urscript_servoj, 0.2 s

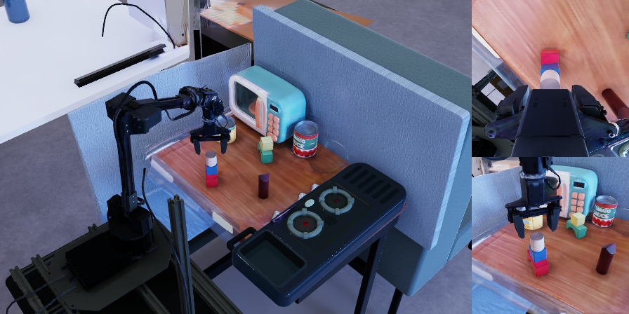R joints 14 3 20 0 64 -40, 288 71 114, -1 0 -100, 80 -60 -1, 56. Camera -359 -791 1058, 48 56 -67, 76 -65 -1
servoj([0.2425, 0.0519, 0.3559, 0.0023, 1.1225, -0.6916])
rq_move(1)

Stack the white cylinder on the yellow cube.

servoj([0.2419, 0.0836, 0.4047, 0.0024, 1.0380, -0.6989])
rq_move(0)
